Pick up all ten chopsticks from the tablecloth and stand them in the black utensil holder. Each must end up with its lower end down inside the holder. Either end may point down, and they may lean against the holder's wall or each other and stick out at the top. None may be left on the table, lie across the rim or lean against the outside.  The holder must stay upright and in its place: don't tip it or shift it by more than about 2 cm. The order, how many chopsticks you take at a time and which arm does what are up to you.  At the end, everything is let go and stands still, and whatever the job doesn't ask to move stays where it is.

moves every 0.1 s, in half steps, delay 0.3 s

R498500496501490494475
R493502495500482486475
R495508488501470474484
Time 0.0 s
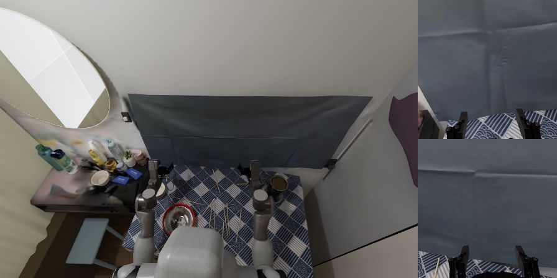C548 R544733409490526596599500511070e551760278 L425734414514526596599501486071e410761283

R488512483501460468500
R492520479500456462500
R488524477502454460500
R485530473502452460500
R483534470500452460500
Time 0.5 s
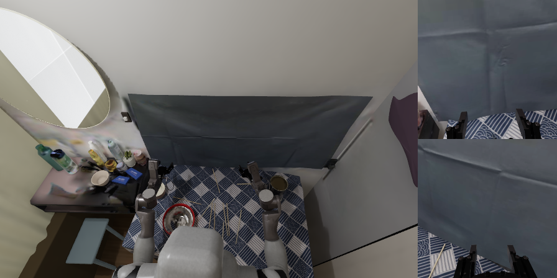C548 R540733406470528591592482535047e567755276 L425734414514526596599501486071e410761283

R483536470502454460500
R483536470502454460500
R480540466502452462500
R478540468502452462500
R478544466502454462500
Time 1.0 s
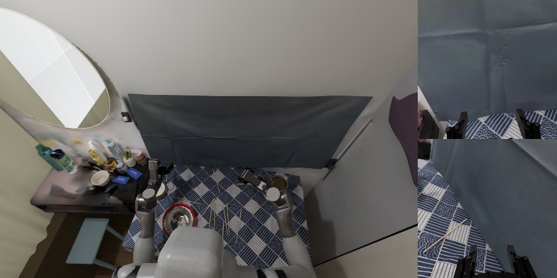C548 R534741398445541573557454569047e588743276 L425734414514526596599501486071e410761283

R476542466502452462500
R474544467502452462500
R475542469504452461500
R472542467504452463500e507464546
R470542467502452464500e505462548
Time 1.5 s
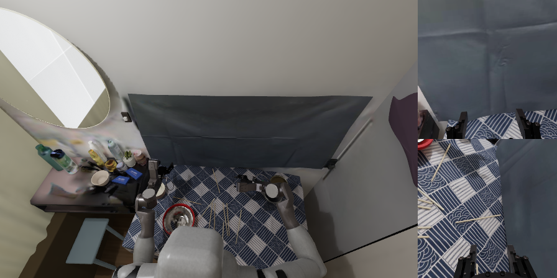C548 R527753388436561546504442582047e594733283 L425734414514526596599501486071e410761283

R478546468502452462500
R477544470504452461500
R473544471504450463500e482476554
R471542473502450464500e484462558
R481542476504452461500
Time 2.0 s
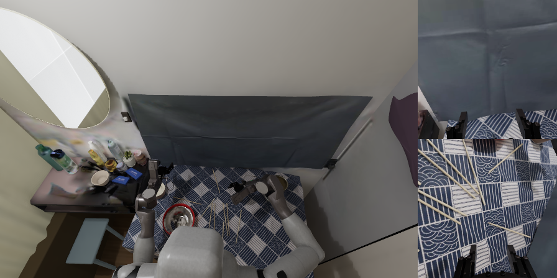C548 R521765378446582521450449570047e593727295 L425734414514526596599501486071e410761283

R480540478504450461500
R484540480502450462500e475434567
R489538487504450461500
R493532493504454463500
R493532493504456465500e454446557
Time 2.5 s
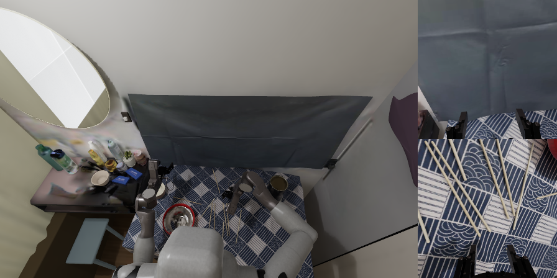C548 R515777370470595503412471538047e588718309 L425734414514526596599501486071e410761283

R498522498503466474500
R500514500502476480500
R500506502501490490500
Re495486507
Re500488502
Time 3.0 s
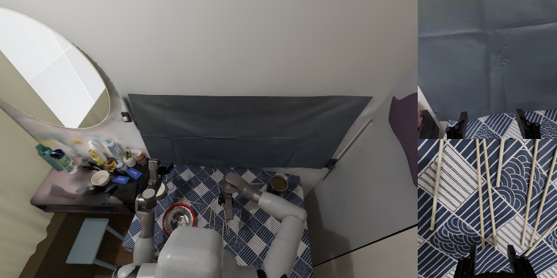C548 R513786367497600499400497502047e579707321 L425734414514526596599501486071e410761283

hold
hold
hold
hold
R500504504
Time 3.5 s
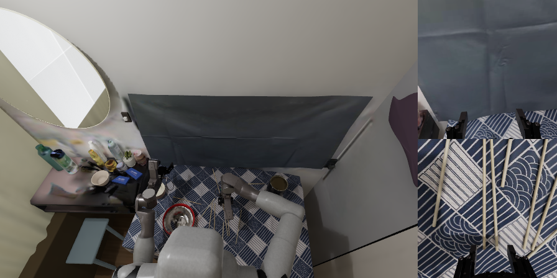C548 R513786367500600500400500499047e577705323 L425734414514526596599501486071e410761283

R501510506
R500512504
R500514502e493470511
R500516504e491462513
R509508509
R505510508
R501512506e491478509
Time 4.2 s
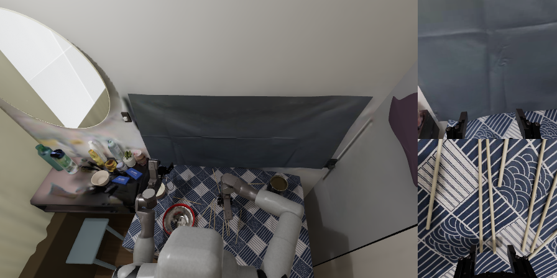C548 R512789368499600499400499499047e576703324 L425734414514526596599501486071e410761283

R500512502e489470509
R507510505
R505512506
R502512502502498500500
R502512498e492482505
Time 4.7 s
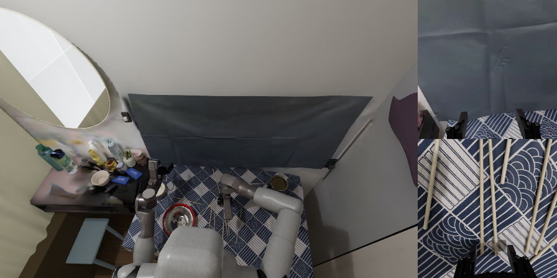C548 R512791369500600499400500499047e574698326 L425734414514526596599501486071e410761283

R502510496e491478507
R504506502
R500508500
R502510500
R502512498
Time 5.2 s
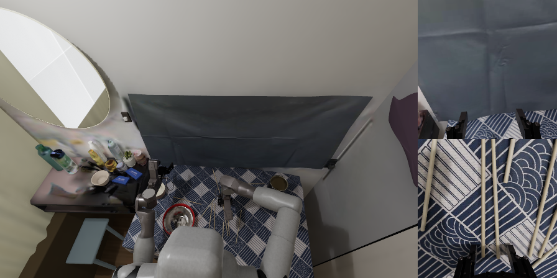C548 R513794370500600500400500499047e572695327 L425734414514526596599501486071e410761283

R500500500
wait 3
R502502500500500500490
R502504500500500500490
R502506500500500500481
R500508500500500500487
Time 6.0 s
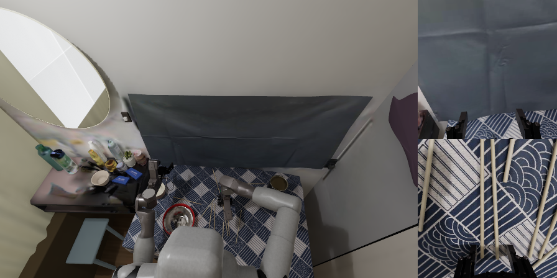C548 R512794370500600500400500499045e572695328 L425734414514526596599501486071e410761283

R500510498500500500479
R500510496500500500486e494492503
R500510496498500500479e494490505
R497510494498500500486
R497508494500500500492
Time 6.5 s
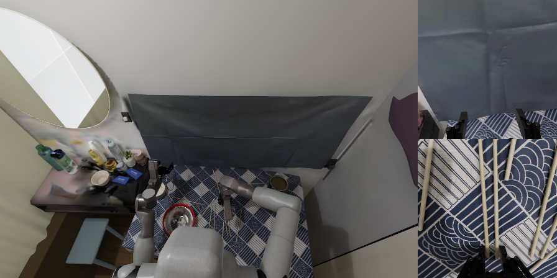C548 R513795371500600501400500499018e572696328 L425734414514526596599501486071e410761283

R497508494500500502492
R499490494498498500492
R501474494
R510442503513492505492
R517420508527486509492
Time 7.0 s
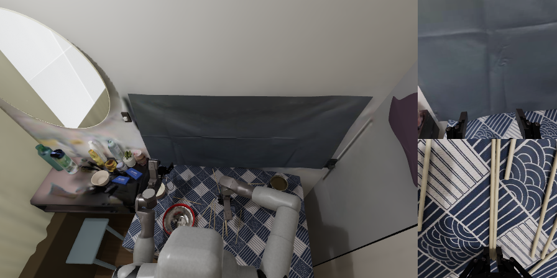C548 R513795371500600501400500499009e572694327 L425734414514526596599501486071e410761283

R531408511533484511492
R539406510536482512492
R527442507521490508492
R508478499506498503492
R496496498
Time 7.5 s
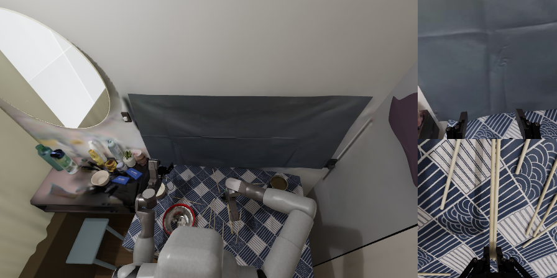C548 R517780372494598518401496488009e583687321 L425734414514526596599501486071e410761283

hold
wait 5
R509476505504496502492
R519452508508494503492
R536418520515494504492
R547396529521490506492
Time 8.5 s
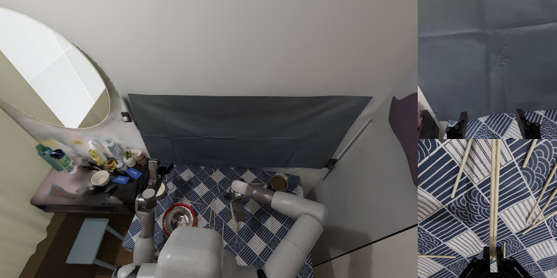C548 R520774372491597524401494485009e590685314 L425734414514526596599501486071e410761283

R559382542525490507492
R567380545525490507492
R574384550525490507492
R578388556525490509492
R585394559525490509492
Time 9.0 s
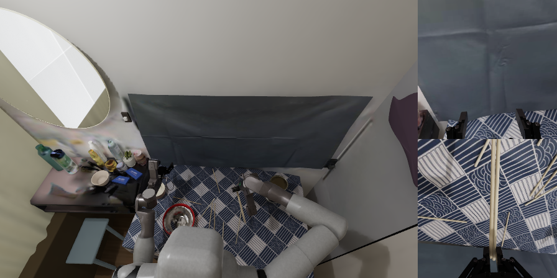C548 R530752379484591537404493475009e599681302 L425734414514526596599501486071e410761283

R589398561527490509492
R593406560527490509492
R597412560527490509492
R603420559529488511492
R607420559534486513492
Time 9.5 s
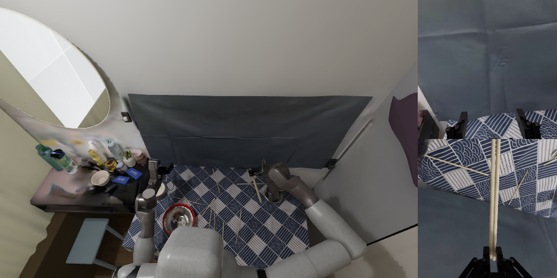C548 R549725393471579554408494461009e606682289 L425734414514526596599501486071e410761283

R605452539537484512492
R595482520540482514492
R568534481534484513492
R547570455529486511492
R530590440527484511492
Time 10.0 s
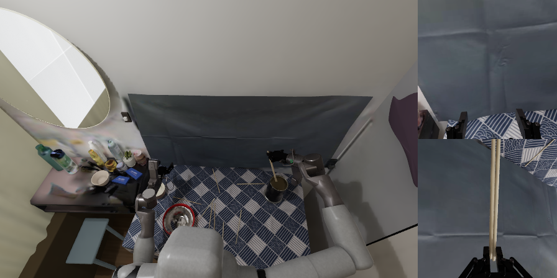C548 R572705406453554570417500444009e609685282 L425734414514526596599501486071e410761283

R530596440525486509492
R530604442521488508492
R530608446521488508492
R528614459513492507492
R523618471504496504492
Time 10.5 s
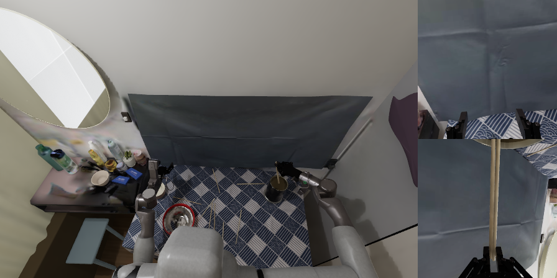C548 R581719395438526574426512434009e611692269 L425734414514526596599501486071e410761283

R511594487
R507574493
R504538498
R502518500
R502506502
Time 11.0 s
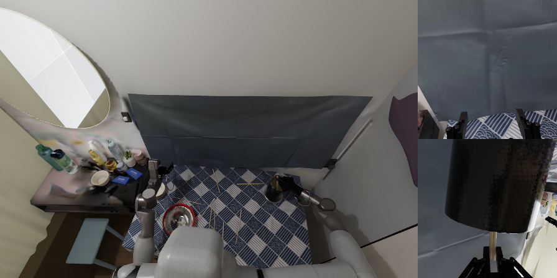C548 R586741388433515573429517431009e611694271 L425734414514526596599501486071e410761283

R502504502
R502504500
R502504500
R500504500
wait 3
R500500500500500500519
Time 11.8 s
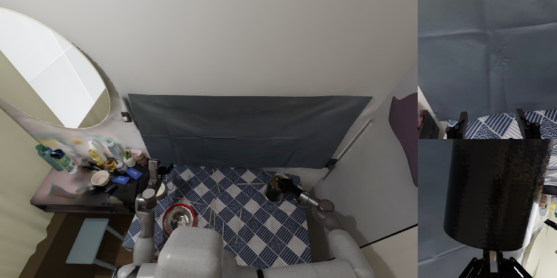C548 R586745388433516573429516431009e611694273 L425734414514526596599501486071e410761283

R500500500500500500519
R500500500500500500515
hold
hold
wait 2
R500476500
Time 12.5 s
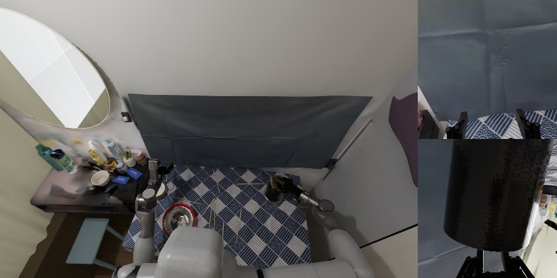C548 R586745388433516573429516431026e611694273 L425734414514526596599501486071e410761283

R500452500
R473452495483510496500
R446470488465518490500
R411482477458520486514
R395492475456520487514
R376512467456518487509
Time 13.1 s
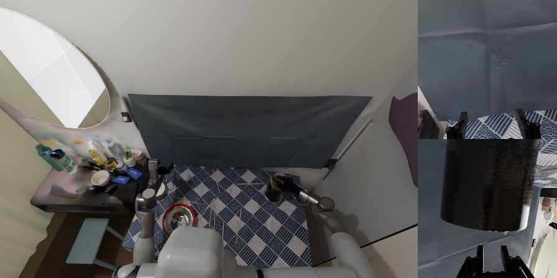C548 R584742387438528574426510434026e611693267 L425734414514526596599501486071e410761283

R370524468456518487500
R363538464456514487500
R366544466460512486500
R370552468461514488500
R372556467461514488500
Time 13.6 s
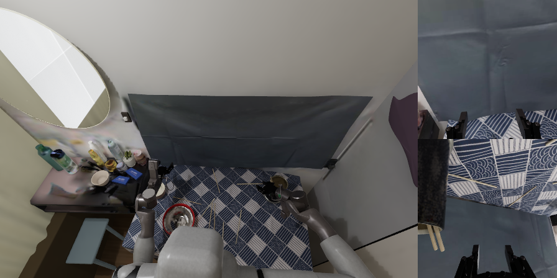C548 R558748380460565565413494452040e611693264 L425734414514526596599501486071e410761283

R376562467458512486500e451512646
R376564467459512488500e431520648
R376572467457516491500
R382574470456518487500
R391576474454518485500
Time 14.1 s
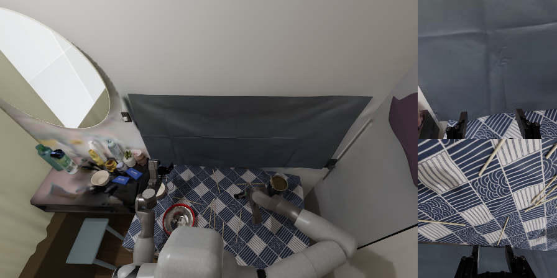C548 R529762372478589540405490471040e603691295 L425734414514526596599501486071e410761283

R395578473450520485500
R415572481452522485500
R434564487456520485500e368504562
R461548494467516489500e400492541
R483530506479512490500
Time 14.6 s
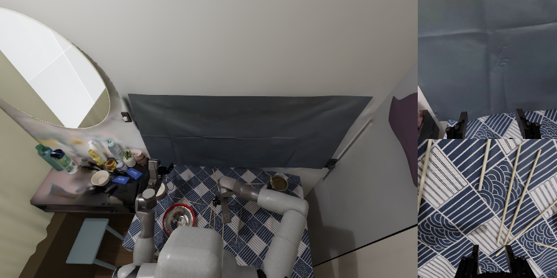C548 R502781363493600501401493493040e576695325 L425734414514526596599501486071e410761283

R497514508491506495500
R498506504
hold
hold
hold
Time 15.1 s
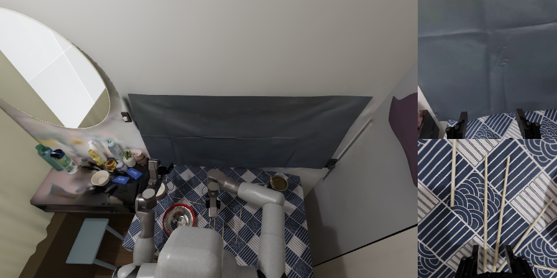C548 R494789361499598479400500504040e556696333 L425734414514526596599501486071e410761283

R500506500
R500512500
R500510500
R500510500e483472506
R500512500500502500500e479466506
R507506507
R505504506
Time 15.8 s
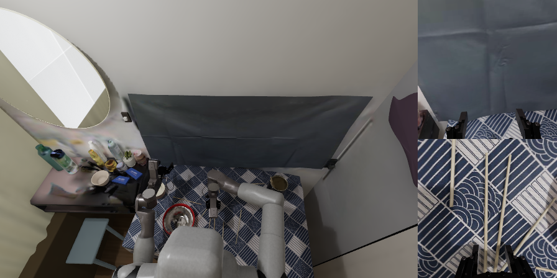C548 R494791361498598479400499504040e556697333 L425734414514526596599501486071e410761283

R500504502
R500506500e484482504
R500508500e480478504
R503506506
R502506504
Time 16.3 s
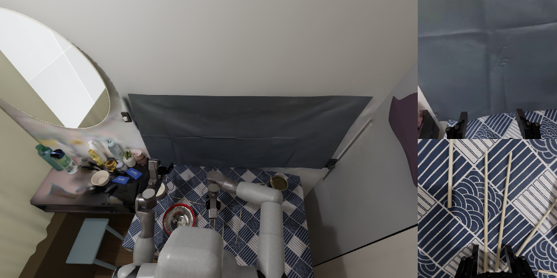C548 R494794361498598479400499505040e554693334 L425734414514526596599501486071e410761283

R500500500
hold
R500498500
hold
R500500500500500500492
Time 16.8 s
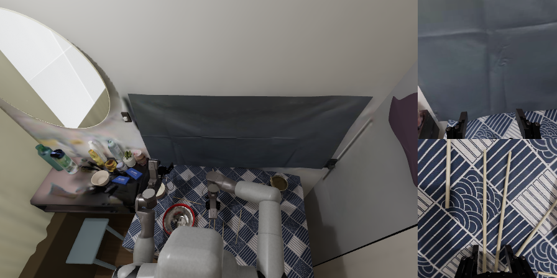C548 R494794361498598480400499505040e551690335 L425734414514526596599501486071e410761283

R500504500500500500492
R500504500500500500484
R500506500500500500488
R500508498500500500482
R500508498500500500487
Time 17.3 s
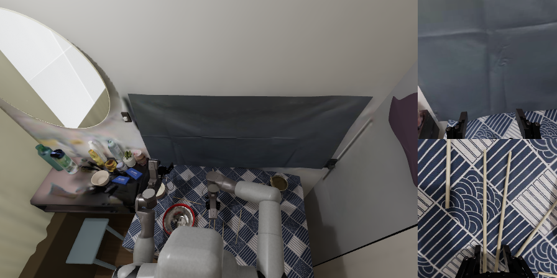C548 R494794361499598480400500505031e551690335 L425734414514526596599501486071e410761283

R500508498500500500482e490494501
R498506498500500500488e490494501
R498506498500500500492
R500506498498500500492
R500488498498500500492
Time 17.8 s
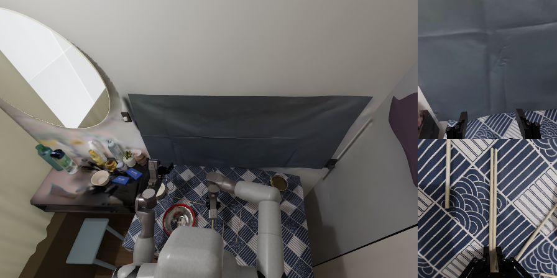C548 R494795362499598480400500505009e551690335 L425734414514526596599501486071e410761283

R502472498
R511440505516498502492
R519418512531496505492
R532406513537494506492
R540404514541494506492
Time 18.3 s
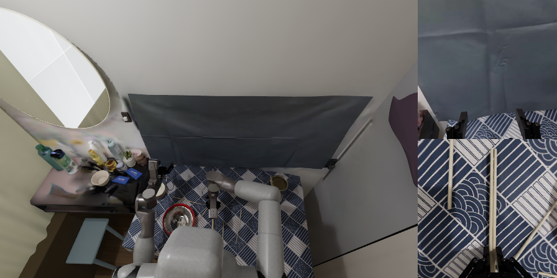C548 R495792361499598481400500505009e552687334 L425734414514526596599501486071e410761283

R525440507525496505492
R506476501506498503492
hold
hold
hold
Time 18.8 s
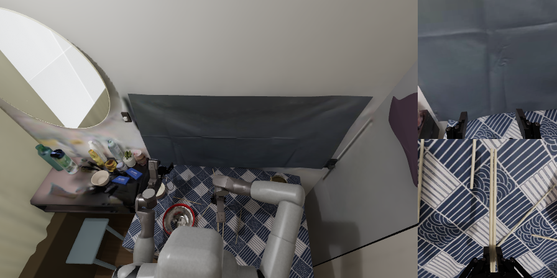C548 R501775364495600506400495501009e568672327 L425734414514526596599501486071e410761283

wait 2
R517482508
R534466516
R564444535
R584432547
R599422560
R603420561
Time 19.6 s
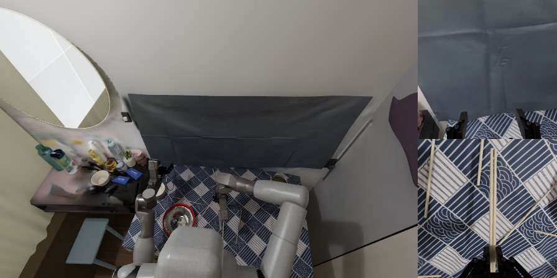C548 R506770366495600505400495499009e571670325 L425734414514526596599501486071e410761283

R606420565510502501492
R606422565518502502492
R603424563523500504492
R603422563525500503492
R603424563525500503492
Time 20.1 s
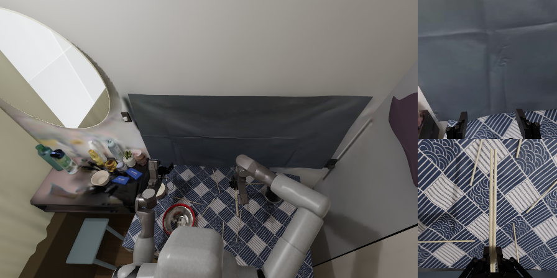C548 R530752379495599509400495498009e582665315 L425734414514526596599501486071e410761283

R603424563525498505492
R605426561525498505492
R607430559525500505492
R607436557529500505492
R619430556530500503492
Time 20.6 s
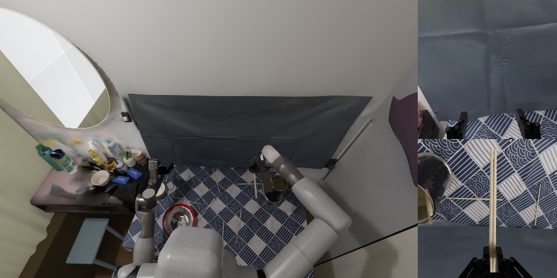C548 R556732395493595530400494494009e594667305 L425734414514526596599501486071e410761283

R620442546537498506492e533516454
R614456536541496506492
R578500496541496506492
R541532465541498508492
R510562441537494508492
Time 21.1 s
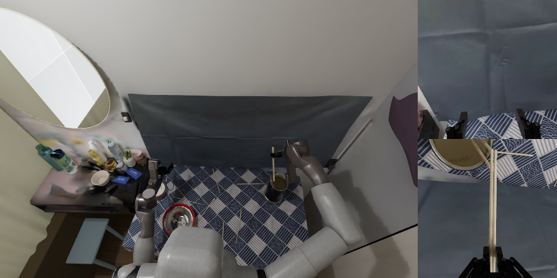C548 R583716410487582556401493488009e600670295 L425734414514526596599501486071e410761283

R503574431537494506492
R498590428533494507492
R499598430531494507492
R498602444521496506492
R497608454513498505492
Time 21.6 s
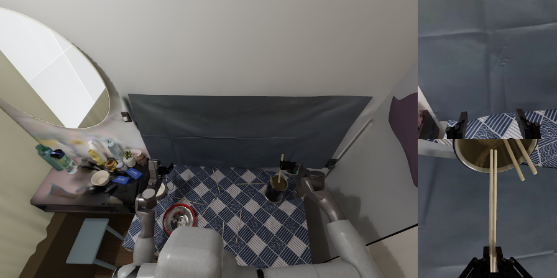C548 R592725401481555582402494481009e611688270 L425734414514526596599501486071e410761283

R495586472
R496574482
R499536494
R500516496
hold
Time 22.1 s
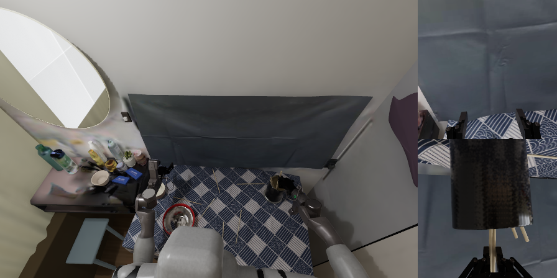C548 R591746391478540589403494478009e611697255 L425734414514526596599501486071e410761283

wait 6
R500502500498500500519
R500502500498500500519
R500498502500500500516
hold
hold
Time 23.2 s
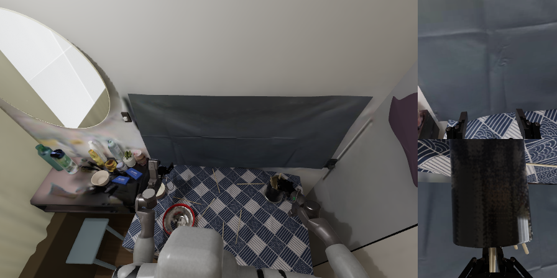C548 R591749391478542588403494478017e611697256 L425734414514526596599501486071e410761283

hold
hold
R500476500
R500452500
R474434487484506500500
